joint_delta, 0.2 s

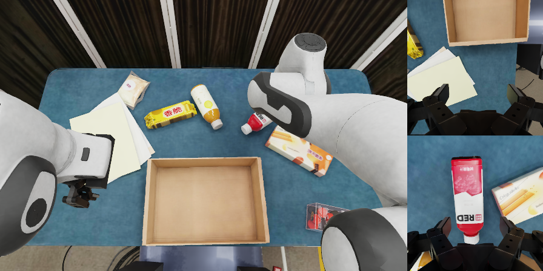R joints 3 27 0 -108 0 135 12, 631 -217 123, -1 0 -100, -81 -59 0, 72. L joints -1 -41 0 -152 0 113 44, 337 246 323, 2 -1 -100, -100 -1 -2, 85. Camera 236 5 867, 36 1 -93, 5 -100 1

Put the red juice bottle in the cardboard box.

R499512502514499499492501
